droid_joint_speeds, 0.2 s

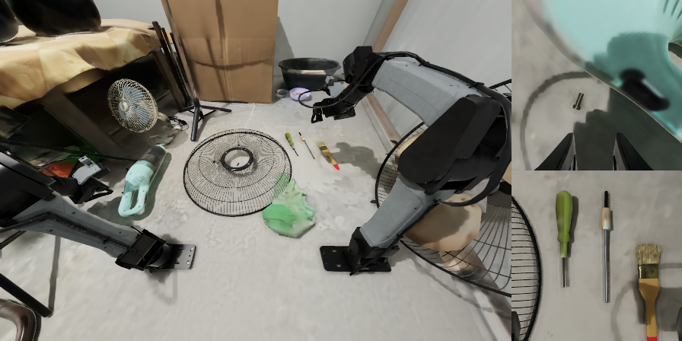R joints 3 105 105 -59 -5 -8, 456 -269 224, 51 11 -86, 22 -98 0, 98. L joints 66 102 73 -57 28 100, 206 578 82, 44 -15 -88, -55 -83 -13, 25. Camera -69 -3 548, 62 2 -78, 1 -100 -1

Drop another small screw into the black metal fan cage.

[0.00, 0.00, 0.00, 0.00, 0.00, 0.00, 0.00, 0.13, 0.32, 0.07, 0.08, 0.12, 0.20, 0.73]
